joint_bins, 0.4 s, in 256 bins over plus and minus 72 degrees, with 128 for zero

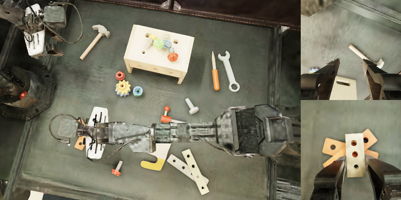R joints 10 50 -34 -6 37 9, -105 211 30, -4 60 -80, 100 8 1, 30. L joints 61 -38 56 -14 58 47, 152 341 115, 11 -29 -95, 94 35 0, 42. Camera -104 -7 695, 21 4 -98, 17 -99 0

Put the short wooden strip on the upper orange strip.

128 128 127 128 129 127 224 128 128 128 128 128 128 194
